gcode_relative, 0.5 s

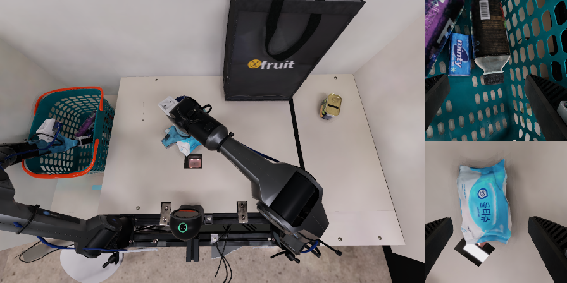R 326 54 244, 20 17 -97, 65 -76 0, 93. L 350 507 105, 46 -39 -80, -12 -92 38, 92. Camera 112 -43 812, 30 0 -95, -1 -100 0

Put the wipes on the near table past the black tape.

T1 G91 G1 X-0.2 Y0.1 Z-0.2 A0.0 B0.0 C0.0 S93.0
T2 G91 G1 X0.3 Y1.0 Z0.1 A0.3 B0.0 C0.2 S93.0
